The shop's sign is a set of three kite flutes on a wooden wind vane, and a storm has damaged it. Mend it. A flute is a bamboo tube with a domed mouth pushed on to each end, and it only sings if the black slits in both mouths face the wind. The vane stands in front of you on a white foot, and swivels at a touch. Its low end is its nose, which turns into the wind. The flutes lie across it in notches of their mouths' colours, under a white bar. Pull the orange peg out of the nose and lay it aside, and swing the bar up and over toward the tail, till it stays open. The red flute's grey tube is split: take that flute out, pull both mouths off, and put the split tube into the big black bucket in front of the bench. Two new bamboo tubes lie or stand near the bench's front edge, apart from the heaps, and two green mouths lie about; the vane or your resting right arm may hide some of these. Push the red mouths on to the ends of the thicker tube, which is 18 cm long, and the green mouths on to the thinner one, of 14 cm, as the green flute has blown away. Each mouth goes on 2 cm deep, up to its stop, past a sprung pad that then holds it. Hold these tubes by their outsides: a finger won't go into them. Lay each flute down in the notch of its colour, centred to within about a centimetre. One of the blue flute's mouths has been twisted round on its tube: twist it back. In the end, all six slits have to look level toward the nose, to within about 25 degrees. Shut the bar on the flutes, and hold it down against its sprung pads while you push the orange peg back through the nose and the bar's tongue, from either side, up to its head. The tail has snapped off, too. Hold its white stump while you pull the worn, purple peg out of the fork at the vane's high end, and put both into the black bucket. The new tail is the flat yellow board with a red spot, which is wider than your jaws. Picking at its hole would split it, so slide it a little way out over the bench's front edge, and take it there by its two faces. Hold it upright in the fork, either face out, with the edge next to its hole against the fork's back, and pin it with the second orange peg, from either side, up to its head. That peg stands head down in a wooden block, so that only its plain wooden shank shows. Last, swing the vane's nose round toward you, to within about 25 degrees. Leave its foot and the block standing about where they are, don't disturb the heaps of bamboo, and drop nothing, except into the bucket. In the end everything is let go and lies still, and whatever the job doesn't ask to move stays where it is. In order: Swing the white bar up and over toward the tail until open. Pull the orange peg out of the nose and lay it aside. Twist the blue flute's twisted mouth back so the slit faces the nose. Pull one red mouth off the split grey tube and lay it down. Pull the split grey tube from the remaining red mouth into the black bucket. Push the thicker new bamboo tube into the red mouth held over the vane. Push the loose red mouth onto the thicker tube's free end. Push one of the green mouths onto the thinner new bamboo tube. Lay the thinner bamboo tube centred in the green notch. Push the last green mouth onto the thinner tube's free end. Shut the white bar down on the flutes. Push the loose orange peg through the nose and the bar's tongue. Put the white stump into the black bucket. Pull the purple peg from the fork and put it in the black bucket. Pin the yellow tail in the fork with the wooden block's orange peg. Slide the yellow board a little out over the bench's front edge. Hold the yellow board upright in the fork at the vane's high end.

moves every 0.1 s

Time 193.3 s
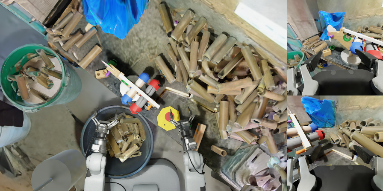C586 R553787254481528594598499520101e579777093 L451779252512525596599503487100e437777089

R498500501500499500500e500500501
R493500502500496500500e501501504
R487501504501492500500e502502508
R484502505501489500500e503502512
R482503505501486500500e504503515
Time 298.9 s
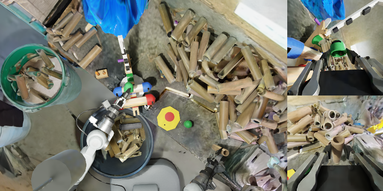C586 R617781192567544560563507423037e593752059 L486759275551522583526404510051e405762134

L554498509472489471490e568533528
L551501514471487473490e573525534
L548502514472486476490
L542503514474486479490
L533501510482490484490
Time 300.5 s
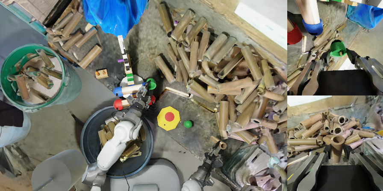C586 R612778203562536570570514430037e592755063 L513761282543545578470426560051e441770156

R468478559516485495490e492524524
R459472564518483494490e491526528
R449468564518481492490e490527533
R439463562519479490490e489526536
R430460558519477489490e489525538
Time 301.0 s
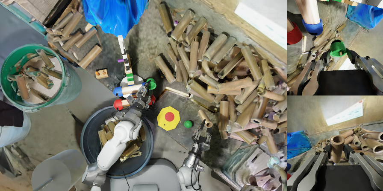C586 R583758237532497595593520469037e586769079 L513761282543545578469426560051e441770156

R422461551518476487490e488523540
R417462542517477486490e489520541
R415467533515478486490e489517541
R416472524514478485490e490514539
R422479516513480485490e491511536
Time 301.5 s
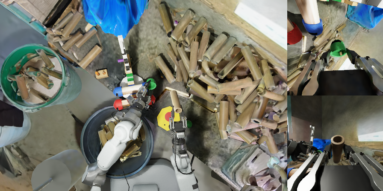C586 R543741253490468594599499510037e581778097 L513761282543545578469426560051e441770156

R432486510510483487490e492508532
R443491506508486489490e493506526
R458494503506490492490e495504520
R476498502503494495490e497502512
R491500501501497498490e499501504
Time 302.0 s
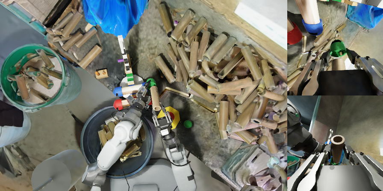C586 R517736255463461584593479531037e578780109 L513761282543545578469426560051e441770156

hold
hold
R502499500
R502499500
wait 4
L505498499502504493490
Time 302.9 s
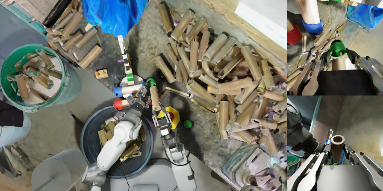C586 R516736255462460584592478532037e577781109 L513761282543545578469426560051e441770156

L509495498504507487490
L507499496504508484490
L509497494505509483490e488506483
L502499494502505490490e482501491
L494503495
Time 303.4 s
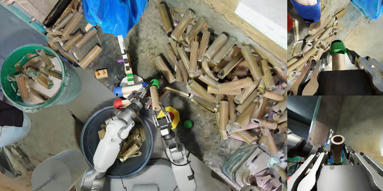C586 R516736255462460584592478532037e577781109 L518758280562526574459430558051e438773148

L496500495500500502490
L495500495500500503490
L495501496499500508490
L496500496499500512490
L498497497498498512490e484486519
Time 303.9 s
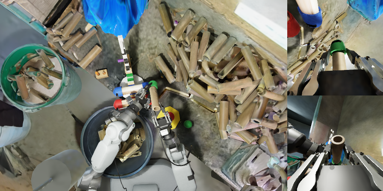C586 R516736255461460583592478532038e578781109 L515758278557535574467427560051e434771150

R502500501 L499497496497495511490e488486520
R502500501 L500496496498493509490
R502500501 L501496496498493505490
R503501502 L502497498499496502490
R503501502 L503498498
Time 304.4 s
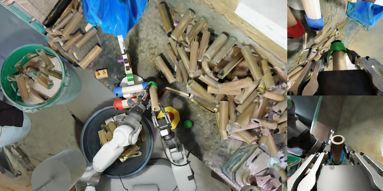C586 R516736254461460583592478532038e578781109 L514758278545543578469426559051e433767156

R502501502 L502498499
R502501502 L501498499
R502501502 L501499499
R502501501 L501499499
R502501501 L501499499
R502501501
R502501502 L501501501
R502501502 L501503504
R502501501 L501506508
L500509510499499501490
R497500499 L500508509
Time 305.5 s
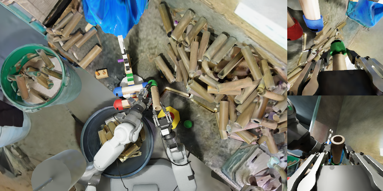C586 R517736255463460584593479531038e577781109 L515760280545544578469426560051e434767157

R496500499 L500505508
R497500499 L500503505
R498500499 L500502502
hold
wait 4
L504498499502503494490
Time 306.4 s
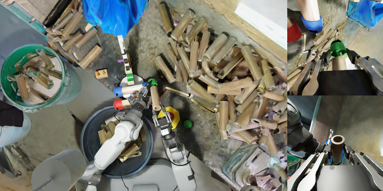C586 R517736255462460584592478532038e577781109 L515761282545544578469426560051e435767158

L507496498503507488490
L504500496502508484490
L502499496503507483490
L497500495501503490490
L495502495
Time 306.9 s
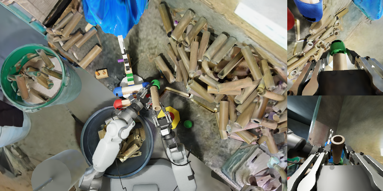C586 R517736255462460584592478532038e577781109 L518758280563527573459431560051e436772149

L494499496500500502490
L492500496500500504490
L493501497499500508490
L496498497499500512490
L498495497498497512490
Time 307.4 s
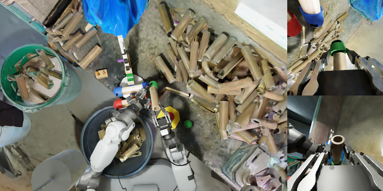C586 R516736255462460583592478532038e577781109 L516759278558536573467428561051e433770152

L499495497498494511490
R502500501 L501495497498493508490
R502501501 L502496496498493505490
R502501501 L502496497499496502490
R502501501 L502497498
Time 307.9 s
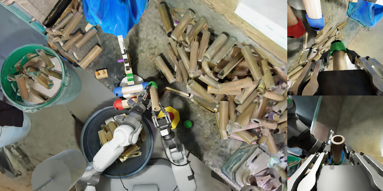C586 R516735254462460583592478532038e577781109 L515758277545544577468427561051e433767157

L502499498
R501501501 L502499498
L502499498
R501501501 L502499498
R501502501 L502499498
R501502501 L502499498
L502501501
L502503503
L501506507
L500508510499499501490
R498499499 L500507509
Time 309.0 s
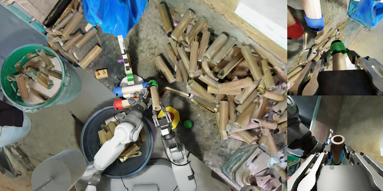C586 R517736255462461584592478531038e578781109 L515760280545545577468427561051e434767158

R498499499 L500505507
R498499499 L499503504
L499502502
hold
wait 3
L503497500502503494490
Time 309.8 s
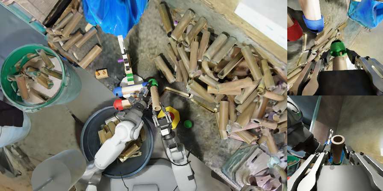C586 R517736255462460584592478532038e578781109 L516760282547544577468427561051e435767158

L506494499504506487490
L502499497503507484490
L501499496503508484490
L497500497502504491490
L494502496
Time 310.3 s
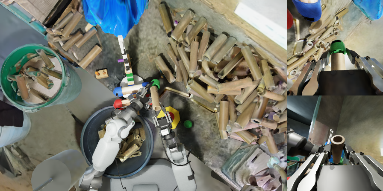C586 R517736255462460584592478532038e577781109 L518758280563527573460431560051e436771150

L494500495499500502490
L492500496499500503490
L493500498500499508490
L495499498499499512490
L499495497498497512490
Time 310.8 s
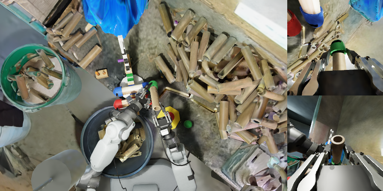C586 R516736255462460584592478532038e577781109 L515759279557537573467429562051e433769152

L499494497498495511490
L501495496498494508490
L502496496498493505490
R501501501 L503496497500496502490
L504496498
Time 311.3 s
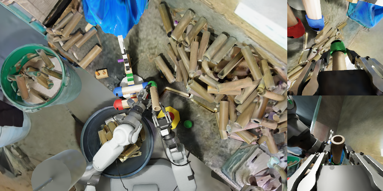C586 R516735255462460583592478532038e577781109 L514758278545545577468427561051e433766158

L502498498
R500502500 L502498498
L502498498
L502498498
L502499498
L502499498
L502501501
L502503503
L502506507499500501490
L500509510
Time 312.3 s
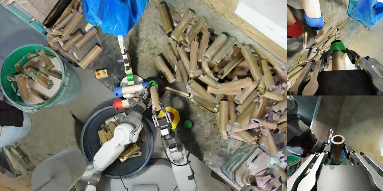C586 R516736255462460584592478532038e577781109 L515758279546545577469427561051e434766158

L499508510
L498509509
L498505505
L498503503
L498502502
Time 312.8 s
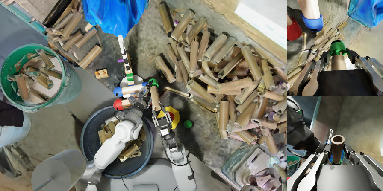C586 R516736255462460584592478532038e577781109 L516761282545545577469427561051e435767158

L498502501
L498501501
L498502501
L498501501
L498501501
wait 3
L503498499502502494490
L505496497504506488490
L504499494504508484490
L503498495504509483490
L498501495501504490490
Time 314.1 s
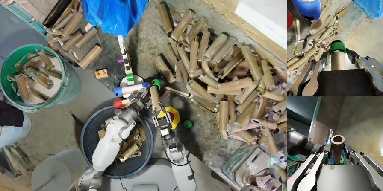C586 R516736255462460584592478532038e577781109 L519757280563528573461430560051e436771151

L494502496
L495498495500500502490
L493499496500500503490
L494500497500500508490
L497498497500500512490
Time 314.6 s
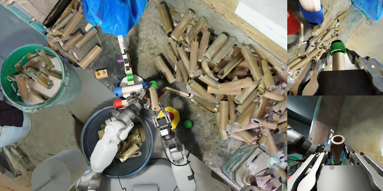C586 R516736255462461583592478532038e577781109 L516758278560533573465429561051e433771150

R502499501 L498496497499497513490
R502499501 L499496497498495511490
R502499501 L500496497498494508490
R502500501 L501496497498493505490
R502500502 L501497498499495502490
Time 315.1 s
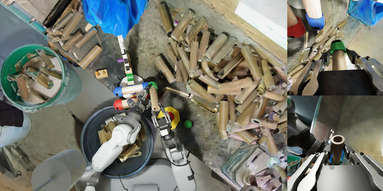C586 R516736254461460583592478532038e577781109 L515758277547544576469427561051e432767157

R502500502 L502498499
R502501501
R502501501
R502501501
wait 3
L500502502
L500504504
L500507508499499501490
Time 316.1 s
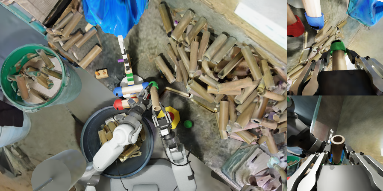C586 R516736255462460584592478532038e577781109 L516758277547544577469427561051e433767157

L499509511
L499508510
R496500499 L501506507
R496500499 L501502504
R497500499
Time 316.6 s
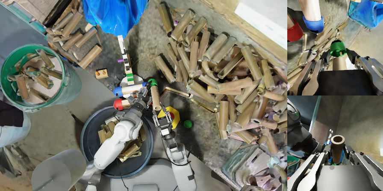C586 R517736255463460584593479531038e577781109 L515761281545545577469427561051e434767158

R498501499 L501499500
L502499500
hold
hold
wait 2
L503498498502503494490
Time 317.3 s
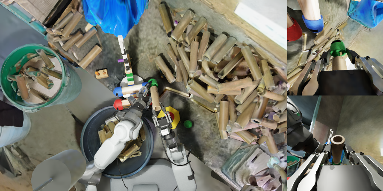C586 R517736255462460584592478532038e577781109 L516760282547543577468427561051e435767157

L506497497504506488490
L504501495503507485490
L504501495503507483490
L498501495501504490490
L494504495
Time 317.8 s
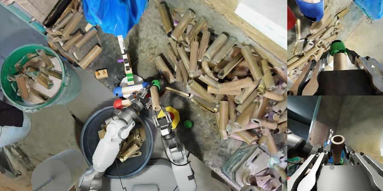C586 R517736255462460584592478532038e577781109 L519759279563527573460431560051e436772149

L493499496500499502490
L492500496500499503490
L494501496499500508490
L496501496498500513490
L498496497498497513490
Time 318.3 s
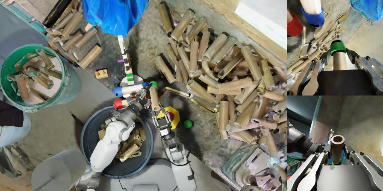C586 R516736255462460583592478532038e577781109 L516759278557537573468428562051e433770152

R502499501 L499495497498494511490
R502499501 L501496496498493507490
R502499501 L502496496498493504490
R502500501 L502497497499497502490
R502500501 L503498498
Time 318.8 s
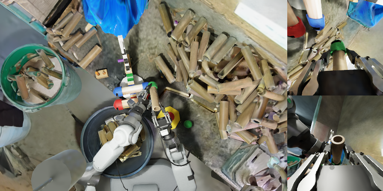C586 R516736254462460583592478532038e577781109 L515758277546545577468427561051e433767157

R502501501 L502499498
R501501501 L501500498
L501500498
R501501501 L501500498
R501501501 L501500498
R501501501 L501500498
R501501501 L501502500
R501501501 L501504503
L501507507500499501490
L501509509
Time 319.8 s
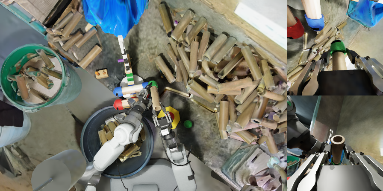C586 R517736255462460584593479531038e577781109 L515759279545545577469427561051e434767157

R498500499 L501508508
R498500499 L500507507
L500504504
hold
hold
